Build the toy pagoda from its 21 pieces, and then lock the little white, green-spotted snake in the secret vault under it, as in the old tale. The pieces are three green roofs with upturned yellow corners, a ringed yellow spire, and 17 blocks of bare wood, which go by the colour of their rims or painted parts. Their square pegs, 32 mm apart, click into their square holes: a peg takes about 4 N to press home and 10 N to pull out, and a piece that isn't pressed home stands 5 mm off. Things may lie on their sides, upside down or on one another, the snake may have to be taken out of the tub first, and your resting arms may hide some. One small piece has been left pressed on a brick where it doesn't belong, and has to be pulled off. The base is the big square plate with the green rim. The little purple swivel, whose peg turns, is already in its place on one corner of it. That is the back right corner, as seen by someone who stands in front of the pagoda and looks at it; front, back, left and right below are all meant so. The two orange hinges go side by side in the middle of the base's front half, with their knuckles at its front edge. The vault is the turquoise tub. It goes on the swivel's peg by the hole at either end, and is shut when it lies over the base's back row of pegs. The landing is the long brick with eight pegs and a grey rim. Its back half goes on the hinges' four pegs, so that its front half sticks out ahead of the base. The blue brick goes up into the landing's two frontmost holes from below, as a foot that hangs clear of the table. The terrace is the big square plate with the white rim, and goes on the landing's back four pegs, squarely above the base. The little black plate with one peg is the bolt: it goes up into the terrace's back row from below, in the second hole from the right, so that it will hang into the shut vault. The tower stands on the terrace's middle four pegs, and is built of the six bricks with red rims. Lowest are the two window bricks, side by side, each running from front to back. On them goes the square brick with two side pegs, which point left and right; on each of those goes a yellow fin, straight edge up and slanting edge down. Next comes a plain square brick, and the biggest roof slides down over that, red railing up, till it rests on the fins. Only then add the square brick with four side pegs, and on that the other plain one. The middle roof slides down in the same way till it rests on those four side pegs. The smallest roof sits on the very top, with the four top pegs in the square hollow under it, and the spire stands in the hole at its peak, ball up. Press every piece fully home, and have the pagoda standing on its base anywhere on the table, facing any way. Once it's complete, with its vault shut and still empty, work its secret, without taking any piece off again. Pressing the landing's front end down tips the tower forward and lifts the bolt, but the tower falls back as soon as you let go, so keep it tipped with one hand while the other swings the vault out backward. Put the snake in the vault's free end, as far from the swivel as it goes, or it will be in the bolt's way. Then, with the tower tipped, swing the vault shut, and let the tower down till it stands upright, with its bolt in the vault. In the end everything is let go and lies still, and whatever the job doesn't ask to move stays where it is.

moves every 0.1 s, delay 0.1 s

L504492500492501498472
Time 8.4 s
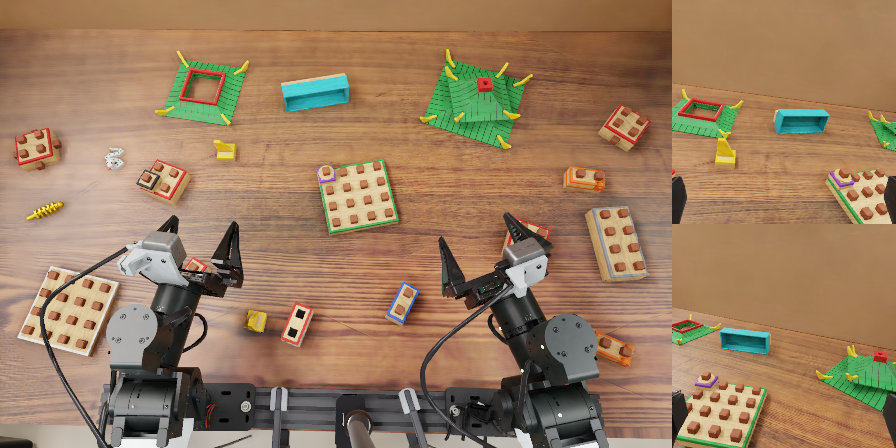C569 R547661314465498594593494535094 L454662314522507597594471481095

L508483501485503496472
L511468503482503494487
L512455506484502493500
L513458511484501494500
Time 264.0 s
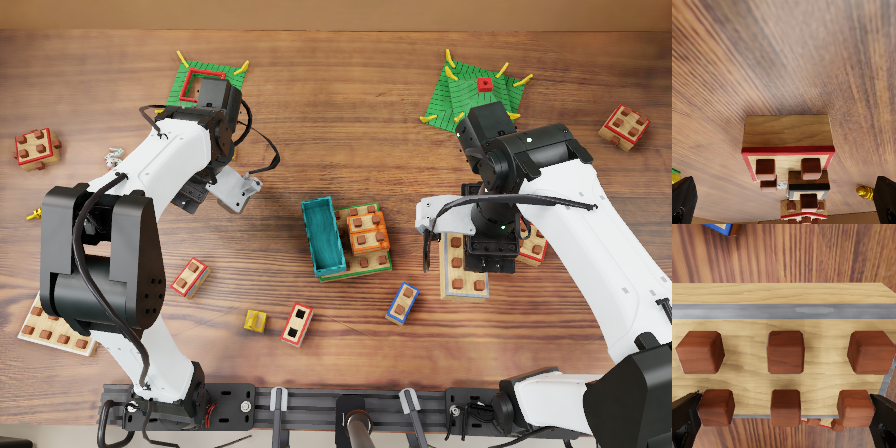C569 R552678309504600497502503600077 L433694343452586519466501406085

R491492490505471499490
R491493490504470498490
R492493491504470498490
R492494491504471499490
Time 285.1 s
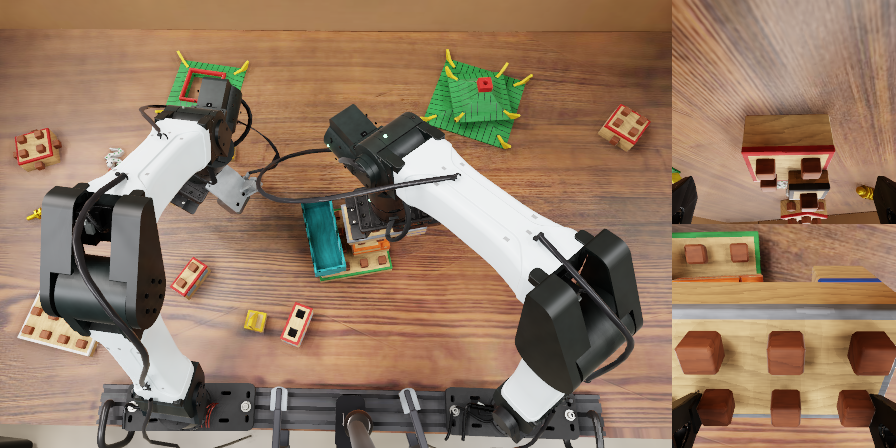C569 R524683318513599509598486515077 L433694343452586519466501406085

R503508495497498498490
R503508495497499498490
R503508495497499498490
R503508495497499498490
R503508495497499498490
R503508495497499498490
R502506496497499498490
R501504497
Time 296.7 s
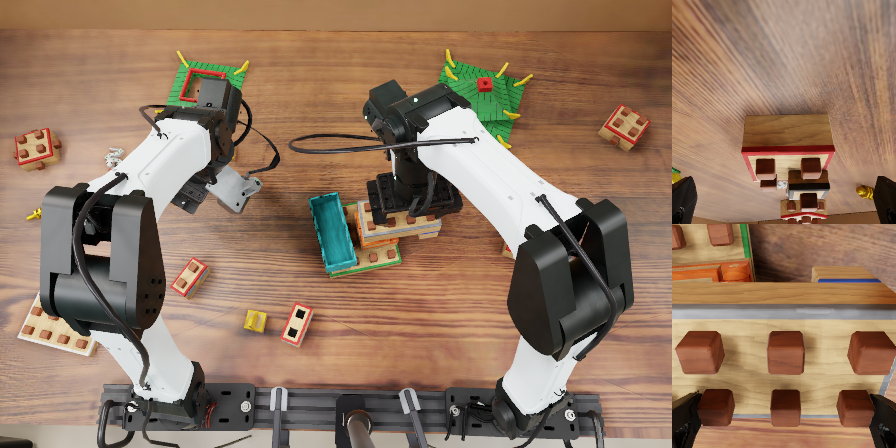C569 R530687321506599491599495515077 L433694343452586519466501406085

R487499497497497506490
R487499497497497506490
R487499497497497506490
R487500497497497506490
R487500497497497506490
R488500497497497506490
R488500497497497506490
R488500497498498506490
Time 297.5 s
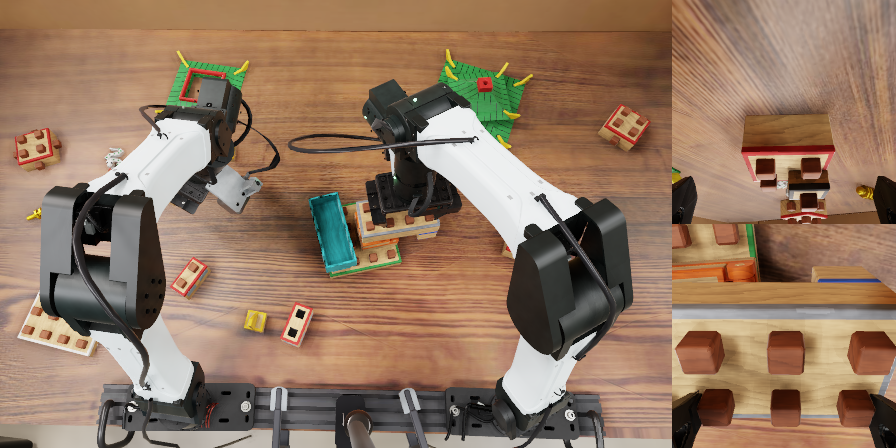C569 R530687321505599491599496515077 L433694343452586519466501406085

R488500497498498506490
R492500498497497505490
R494500499497496505490
R495500501497496505490
R496500502498496505490
R496500503498495505490
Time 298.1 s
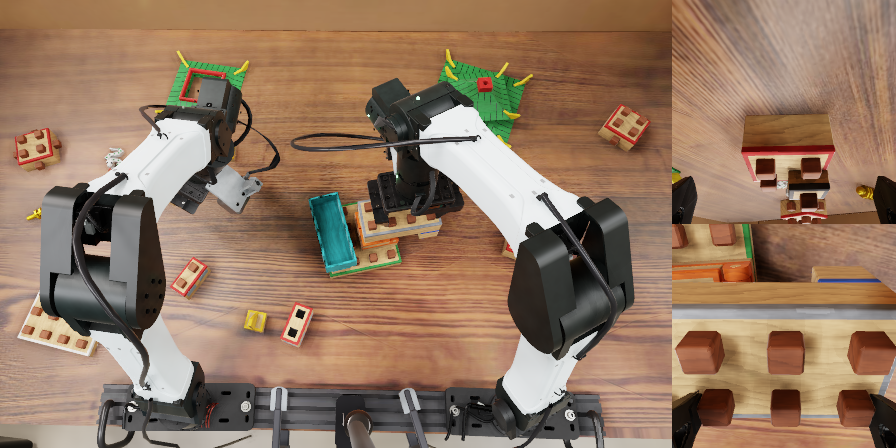C569 R531687321505599491599497516077 L433694343452586519466501406085

R496500503498495505490
R494501502498496506490
R491502501498496506490
R490502499497497505490
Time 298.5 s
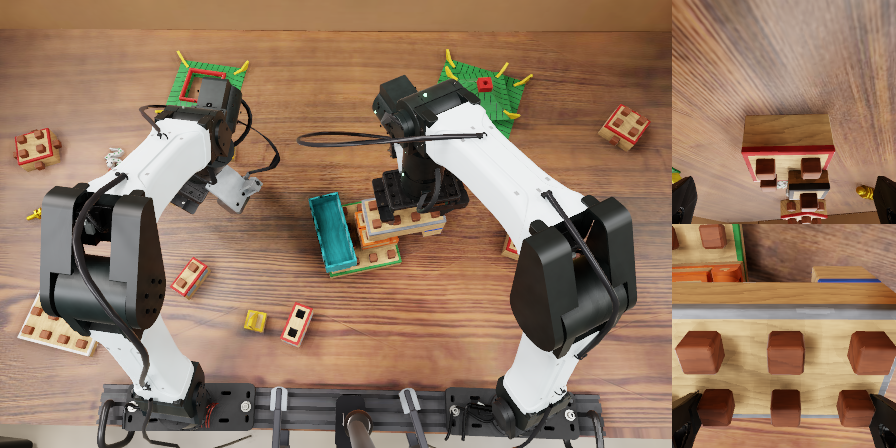C569 R533687322505599491598497518077 L433694343452586519466501406085

R490502498497497505490
R490501498497497505490
R490500499498497505490
R489500499498498505490
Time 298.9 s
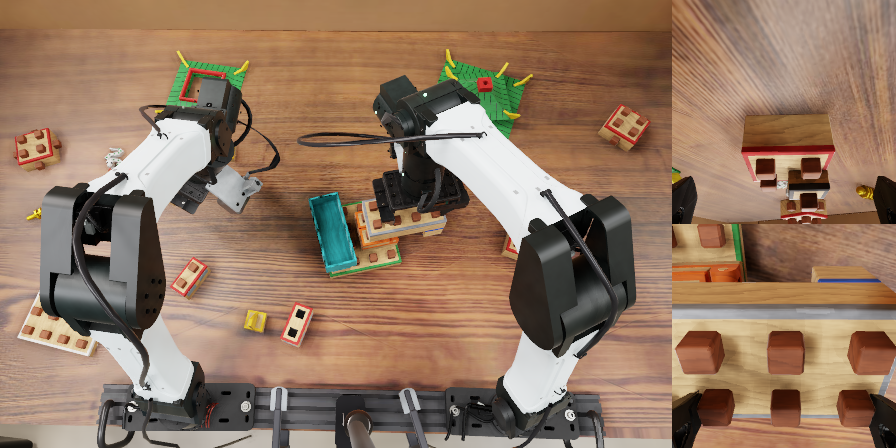C569 R533688322505599490598497519077 L433694343452586519466501406085

R489500499498498505490
R489500499498498505490
R489500499498498505490
R489500499498498505490
R489500499498498505490
R489500499498498505490
R489500500498498505490
R491500499498498505490
R493501498499498504490
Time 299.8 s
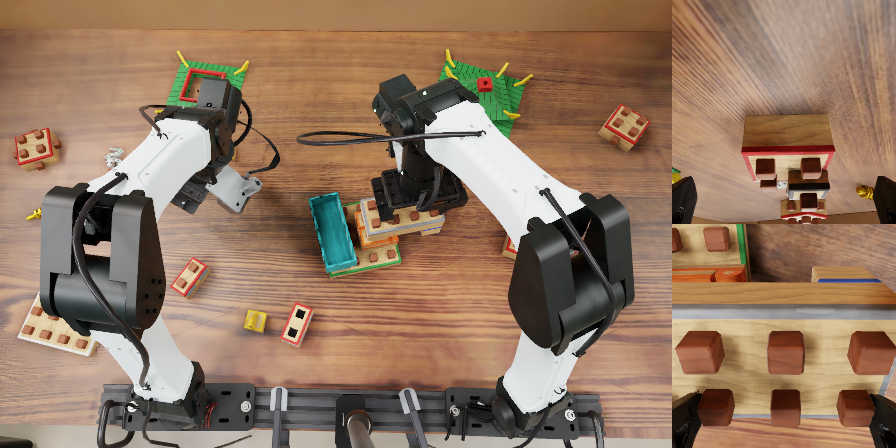C569 R532688323504599490598498520077 L433694343452586519466501406085

R494500498499499503490
R495500497499499502490
R495500497
R495500497
R495500497
R495500497
R497500498
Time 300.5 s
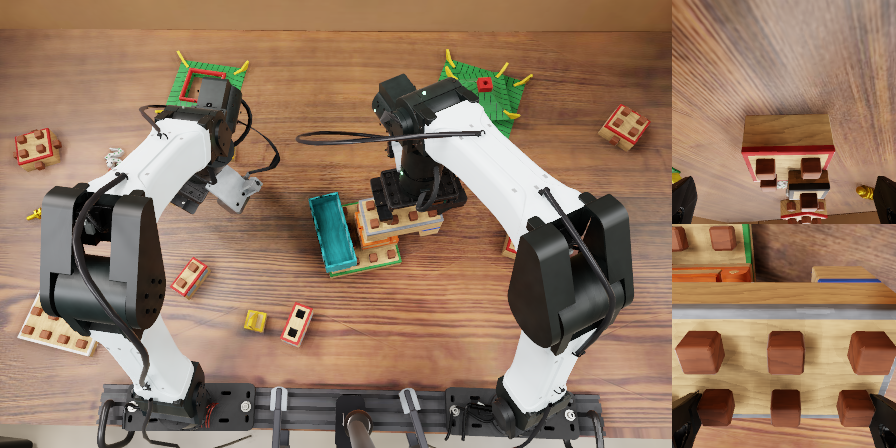C569 R531688323503599489598500520077 L433694343452586519466501406085

R498500498
R498500499
hold
hold
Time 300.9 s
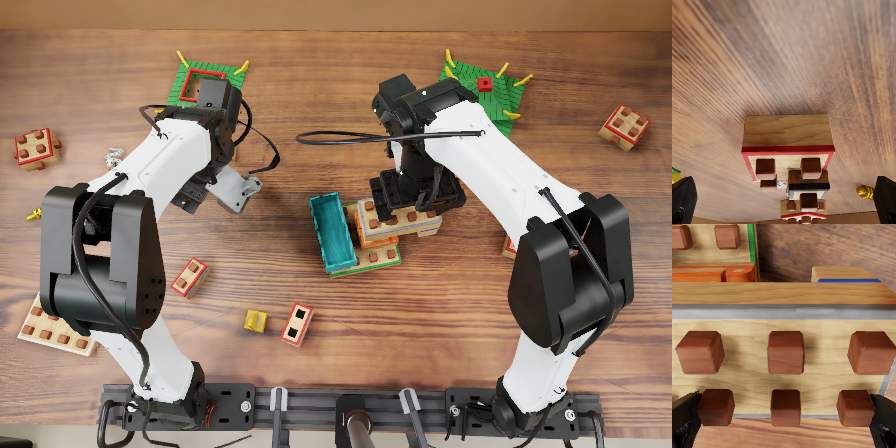C569 R531688322502599489598501520077 L433694343452586519466501406085

R498501499
R498501499
R497502499
R497502500500498500490
R497502500
R497502500
R497502500
R497502500
R497501500
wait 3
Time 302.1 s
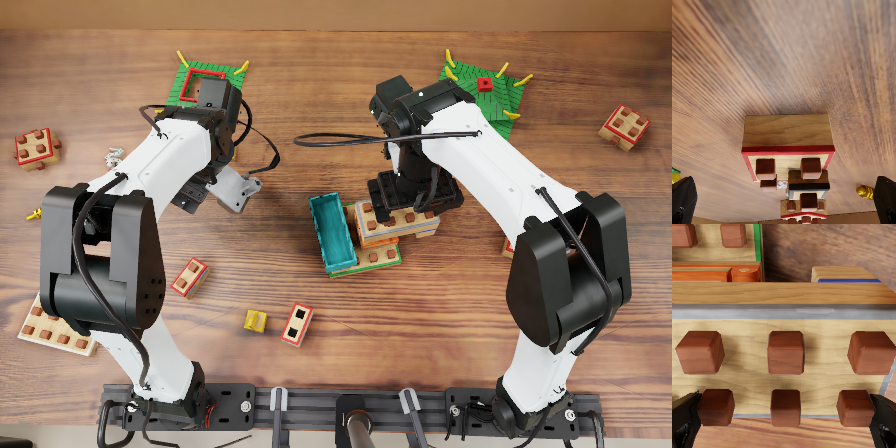C569 R530688322502599489598501521077 L433694343452586519466501406085

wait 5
R500501501
R500502500
R501503500499500500490
R501504499
R501505498498500499490
R501504498
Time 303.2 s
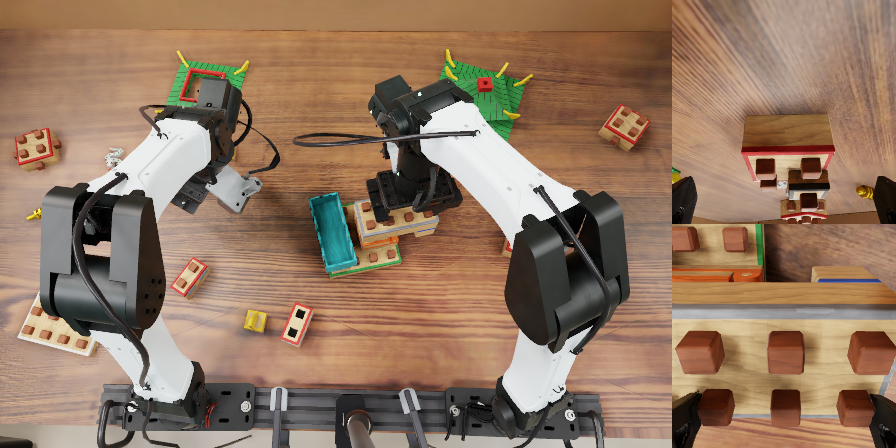C569 R530689323502599489598501522077 L433694343452586519466501406085

R502505498
R502506498498501498490
R503506498498501498490
R502506498
R502506498
R502506498
R502506498
R502506498
R502505498
R502505498
R503505497
R504505497498501498490
R505505497498501498490
R506505497498501498490
R506505497498501498490
R506505497498501498490
R506505496498501498490
R506505496498501498490
R506505497498501498490
R506505497498501498490
R506505497498501498490
R506505497498501498490
R506505497498501498490
R506505496498501498490
R505505496498501498490
R504505496498501498490
R504505496498501498490
R505505496498500498490
R505505496498500498490
R504505496498500498490
R504505496498501498490
R504505496498501498490
R505505496498501498490
R505505496498500498490
R504505496498500498490
R504505496498500498490
R505505496498501498490
R505505496498501498490
R504505496498501498490
R504505496498500498490
R504505496498500498490
R506505496498501497490
R507505496498501497490
R508505496497501497490
R508505497497501496490
R508505498498501496490
R507505498498501497490
R508505498498501497490
R508505498498501497490
R508505498498501497490
R508505498498501496490
R508505498498501496490
R507505498498501497490
R507505498498501497490
R508505498498501496490
R508505497498501496490
R509506496497501496490
R510506495497501496490
R510506495496501495490
R510506495496501495490
R510506495497501495490
R510506495497501496490
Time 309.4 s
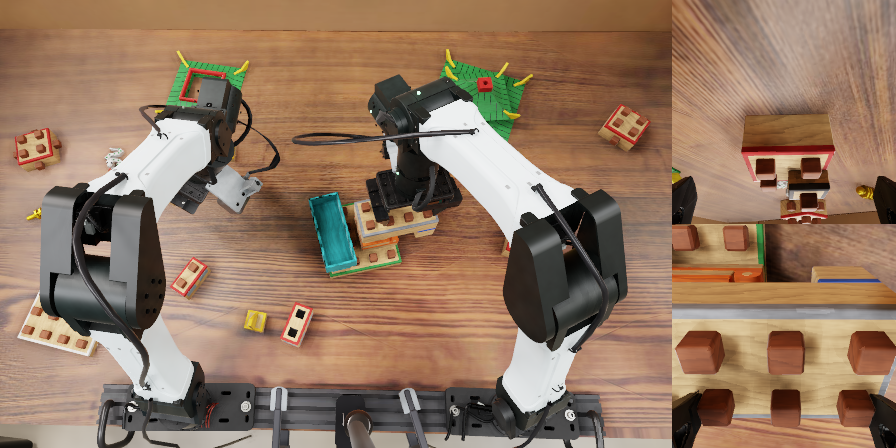C569 R530689323502599488598501522077 L433694343452586519466501406085

R510506495497500496490
R510506495497500496490
R510506495497501496490
R510506495497501496490
R510506495497501496490
R510506495497501496490
R510506495497501496490
R510506495497501496490
R509506495497500495490
R509505495497500495490
R505500498
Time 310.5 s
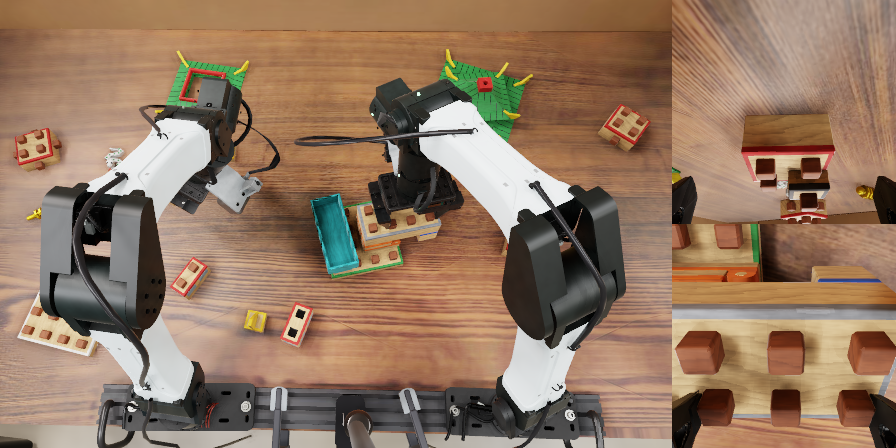C569 R531690322503599485598500521077 L433694343452586519466501406085

R505500498
R507505497498500496490
R510509495497500494490
R510509495497500494490
R511513494496499493490
R513515493495499492490
R514518492495499491490
R515520491494499490490
R516521491494499489490
R517523491493499489490
R518523490493499488490
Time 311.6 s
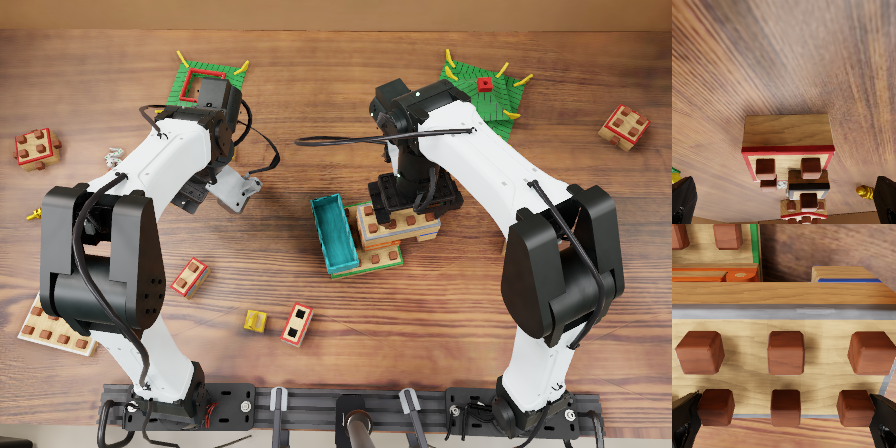C569 R531691322503599485598500521077 L433694343452586519466501406085

R518521491494499488490
R518519492495499488490
R517519492495499488490
R517519492495499488490
R517519492495499488490
R517519492495499488490
R517519492495499488490
R517519492495499488490
R513514494496499491490 L493507502501500500500
R508510496498499494490 L487515504502499500500
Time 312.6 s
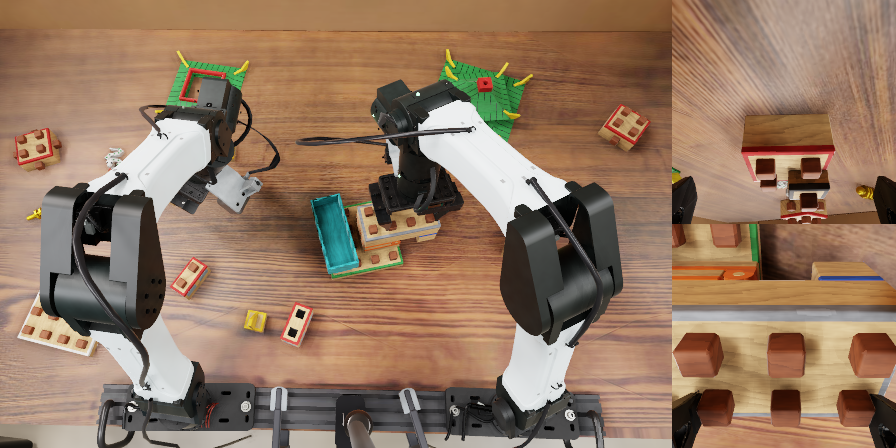C569 R531691321502599483598501521077 L433694343452586520466502406085

R504505498499500497490 L481524503
R500501499500500500490 L478532498497500501500
R501502499499500499515 L481535497495501501500
R501502498499500499515 L485534495494502501500
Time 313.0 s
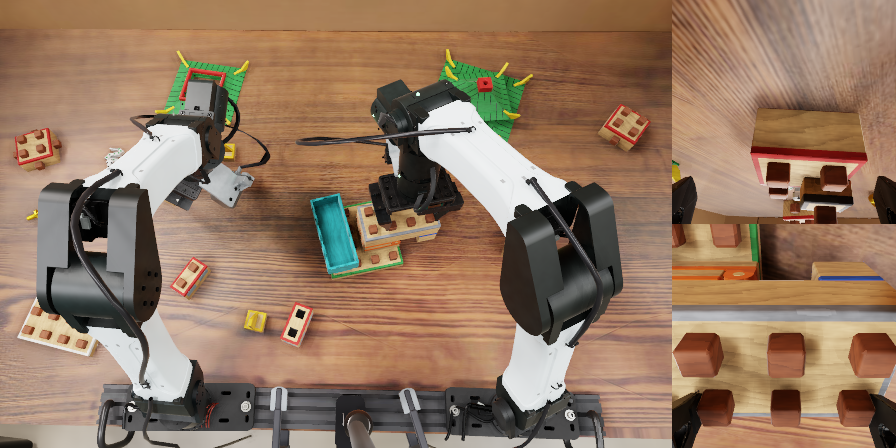C569 R531691321502599483598501521077 L428698347452584524468509406085

R500495501500500500513 L489528495495502501500
R496489503502500502500 L491524495495501500500
R493475505502500502500 L494519494495501500500
R490462510504500504500 L496514494496501500500
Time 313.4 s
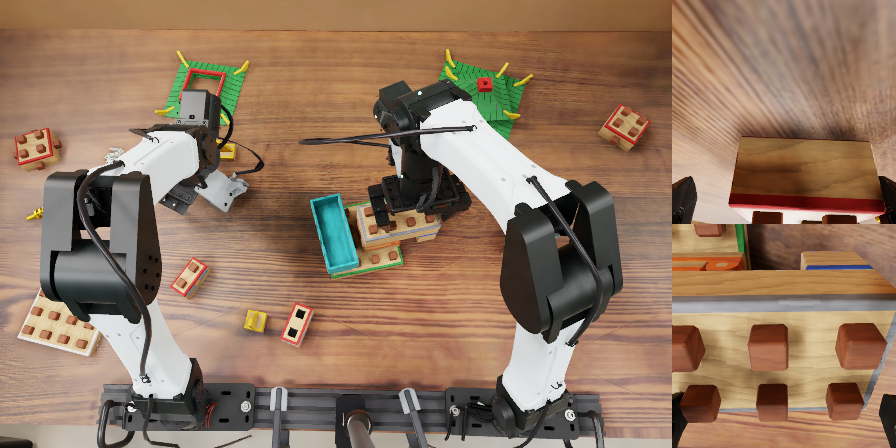C569 R533691320505598480598499520091 L424704348451584523467507406085

R477454512509502512500 L498511494496501500500
R465453510513504519500 L498511493496501499500
R467460504511504519500 L498510494496501499500
R462452501512504524500 L498510494496500499500
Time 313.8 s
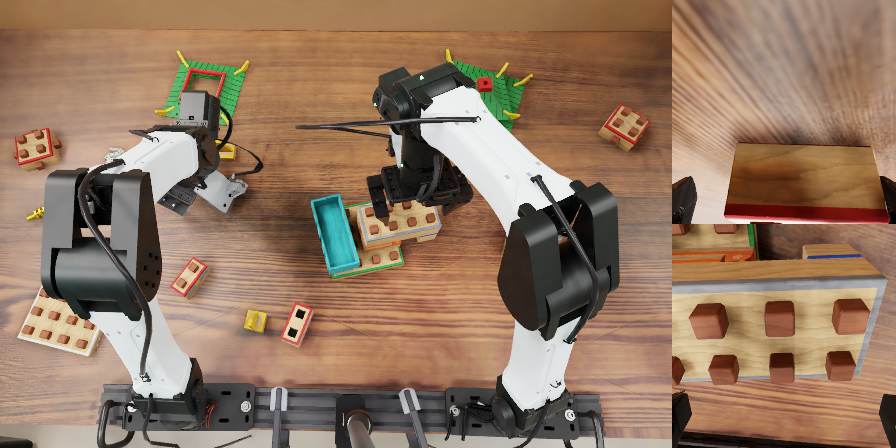C569 R531685321503598480598501518091 L424705348451584523467506406085

R456446498513504528500 L498510494497500499500
R458449498512503526500 L499510494497500499500
R458447492510502526500 L499510494497500499500
R458446490509502527500 L499511494497500499500
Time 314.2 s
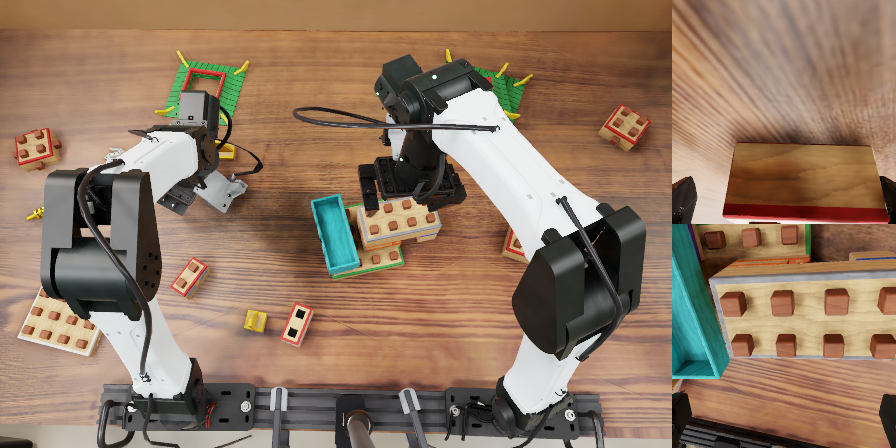C569 R523677320486598487598516514091 L424705348451584523467506406085

R461448490509501526500 L499511494497500499500
R463444486508501527500 L499511493496500499500
R463442483507500528500 L498511494496500499500
R466445482506499526500 L499510494497500499500
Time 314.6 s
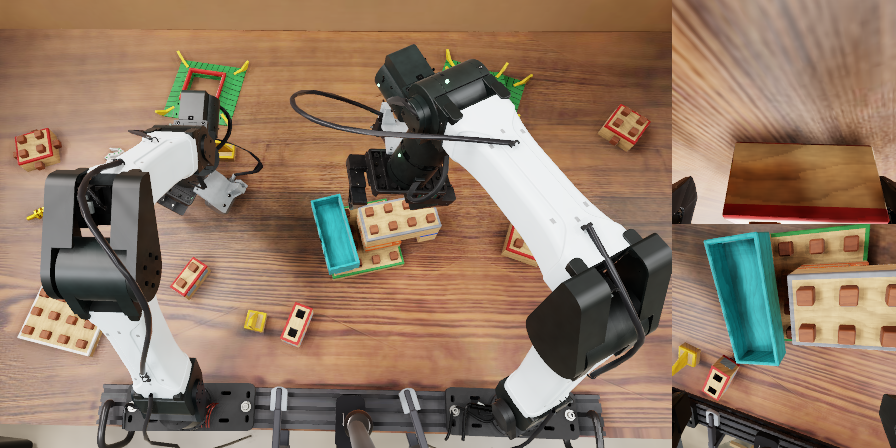C569 R515669319469595494594532512091 L424705348451584523467506406085

R467444478505498526460 L499510494497500499500
R468442475505497527460 L499510494497500499500
R471443475505497526463 L499510494497500499500
R469447473504496526481 L499510494497500499500
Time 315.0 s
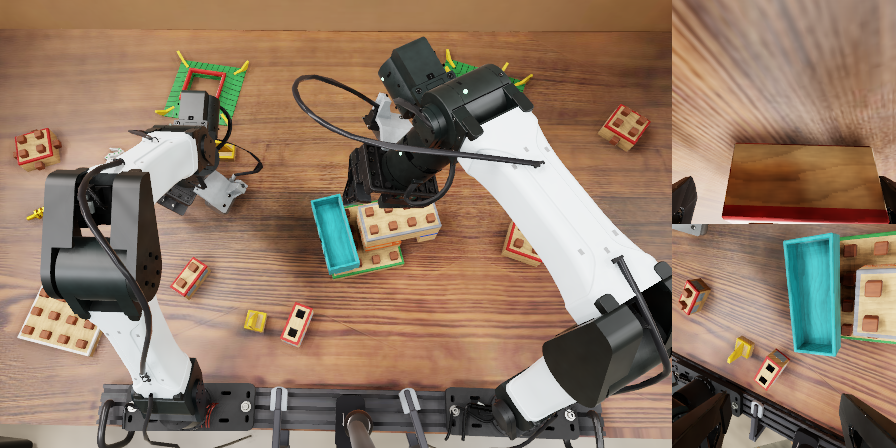C569 R507658316452588498587548513047 L424705348451584523467506406085

R469454474504495524491 L499509495497500499500
R470459474502495522500 L499507496
R477464477502495518500 L500503498
R481471482502496514500 L500502499
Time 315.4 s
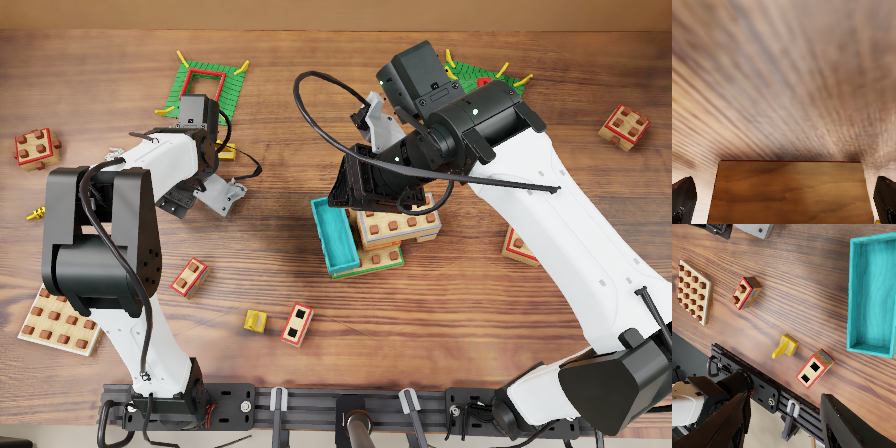C569 R499652313439579499578561515033 L423707346451585521467504406085

R483476486503496511500
R484479488503496510500
R485481490503497509500
R486482490503497509500
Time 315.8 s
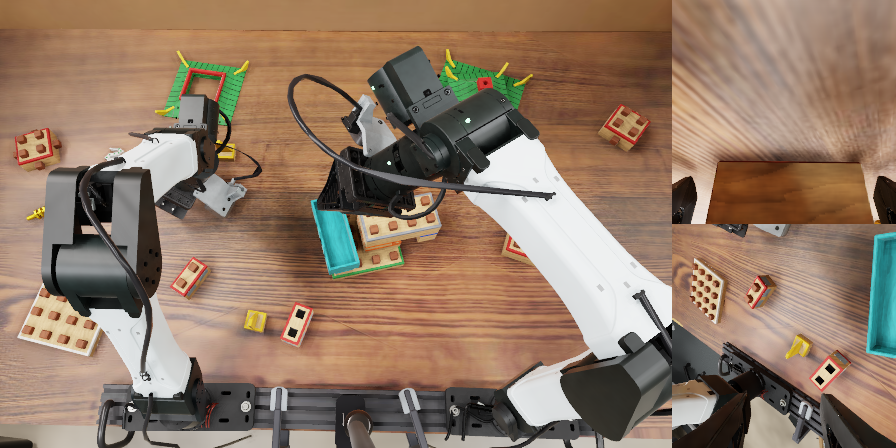C569 R496652312436577499576563515033 L423707346451585521467504406085

R486483490503497508500
R486483491503496508500
R487482491503496508500
R489482492503497507500
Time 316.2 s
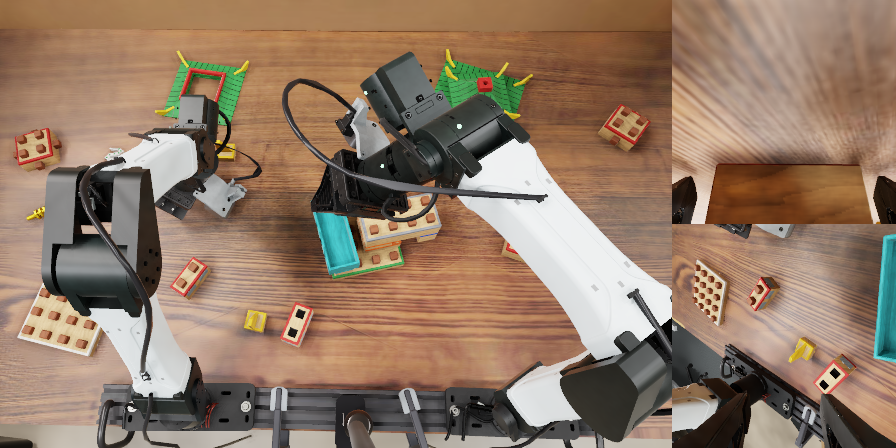C569 R494653312435576499575564515033 L423707346452585521467504406085

R490482492503497507500
R490481492503497507500
R491481492503496507500
R491481492503496507500
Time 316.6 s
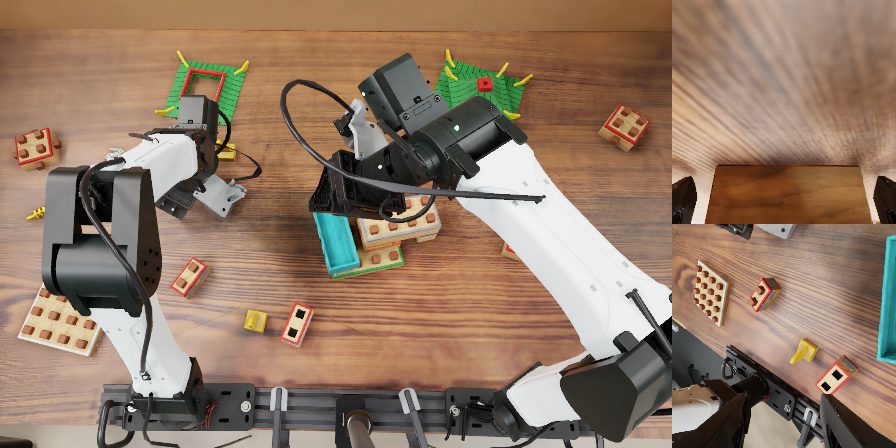C569 R493653312435576499575565515033 L423707346452585520467504406085

R492481492503496507500
R492481492503496507500
R492481492503496507500
R492481492503496507500
R492481492503496507500
R492482493503497507500
R495483495503497506500
R498486496503498504500
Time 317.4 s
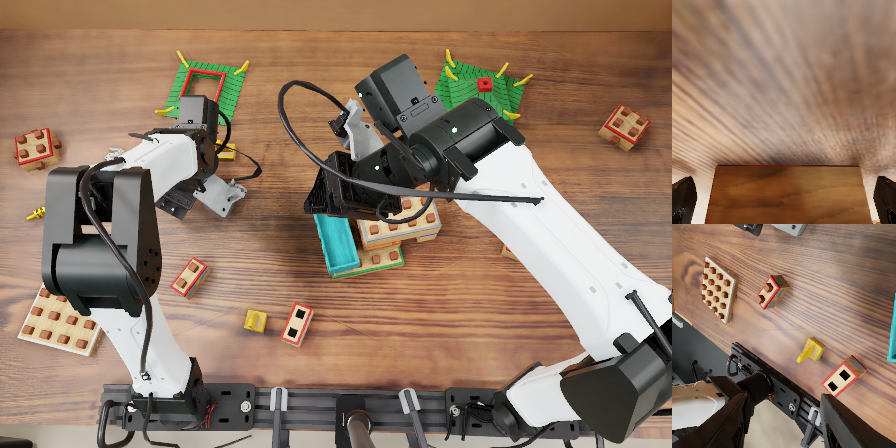C569 R491652311433574498573567517033 L423707346452585520467504406085

R499487497502499503500
R499488497503499503500
R499488497503499503500
R499488497503499503500
R500488498503499503500
R500488498503499503500
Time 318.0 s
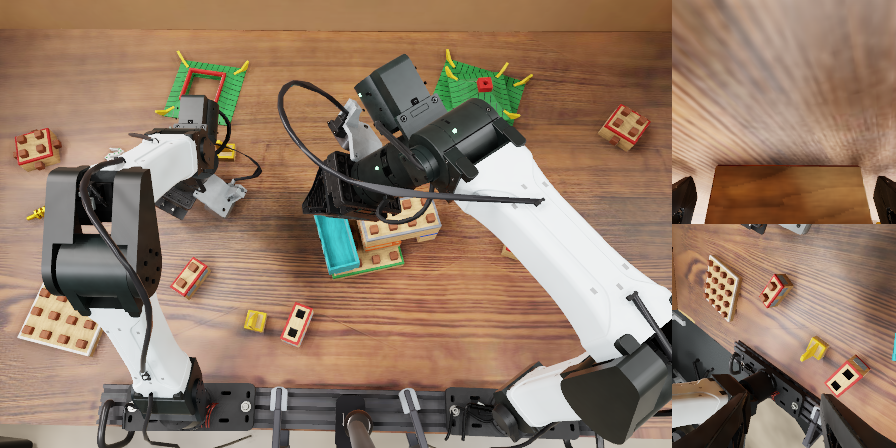C569 R491652310432573498572567517033 L423707346452585520467504406085

R499489498502499502500
R499491499
R499492499
R499492499
R499492499
R499492499
R499492499 L500500500500500500460
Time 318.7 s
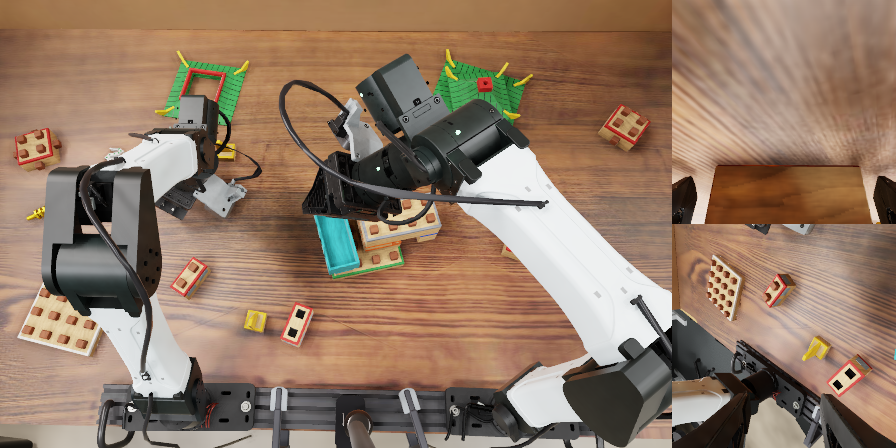C569 R491651310432573498572568518033 L423707346452585520467504406085

R499492500 L500500500500500500460
R500493500 L500500500500500500460
R500494500 L500500500500500500460
R500496500 L500499500500500500460
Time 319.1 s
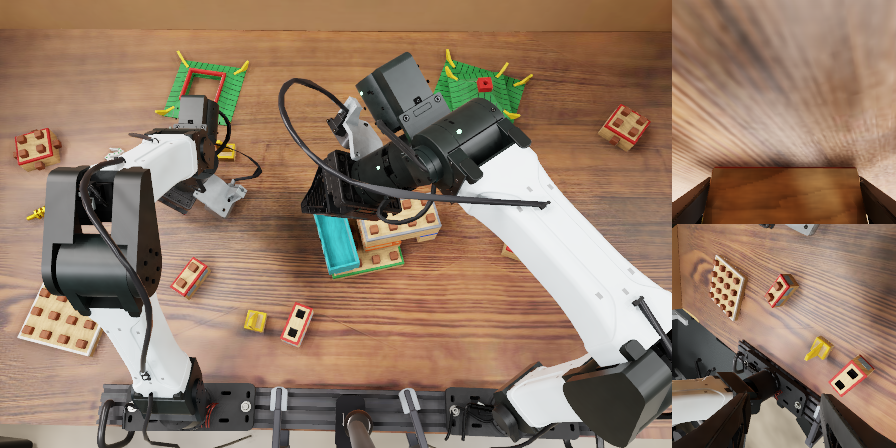C569 R491650310431572498571568518033 L423708346452585520467504406063

R500496500 L500500500500500500460
R500496500
R500496500
R500496500
R500496500
R500496500
R500497500
R500498500
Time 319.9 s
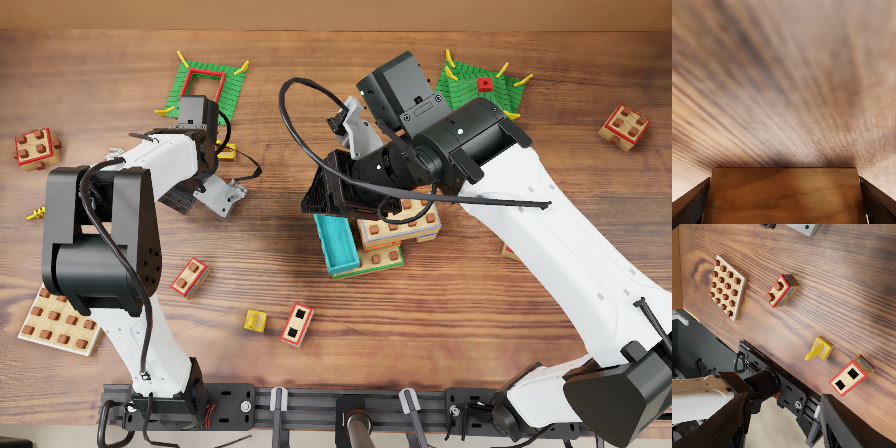C569 R491649310431572499571568518033 L423708346452585520467504406063

hold
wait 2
R512503508504503498500 L500485500
R525507515508505496500 L500471500
R537512520511508493500 L508464498499503502490
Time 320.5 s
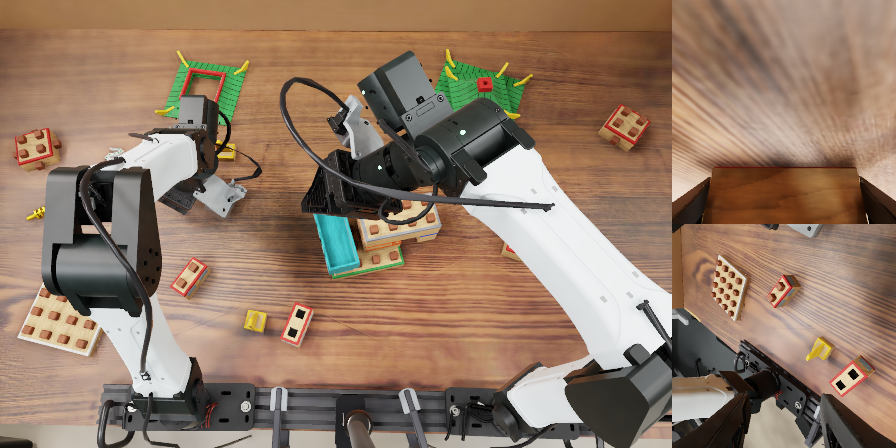C569 R491648310430572500570568520033 L423707345452586519467502406063

R545519525511510490500 L516459501502505504490
R546525526510510488500 L521454506504507506490
R535523520507508489500 L518458512507506506490
R537523517507507488500 L518463509507507508490
